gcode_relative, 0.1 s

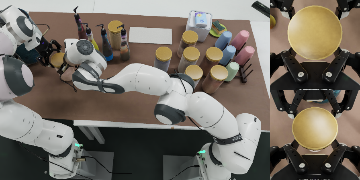R 408 432 130, 25 55 -80, 91 -41 0, 83. L 427 474 129, -17 -41 -90, -92 40 -1, 83. Camera -196 18 1077, 44 2 -90, 5 -100 0

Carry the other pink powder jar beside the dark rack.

T1 G91 G1 X1.0 Y0.4 Z7.7 A0.0 B0.0 C0.0 S71.6
T2 G91 G1 X1.0 Y0.0 Z6.7 A0.0 B0.0 C0.0 S72.0
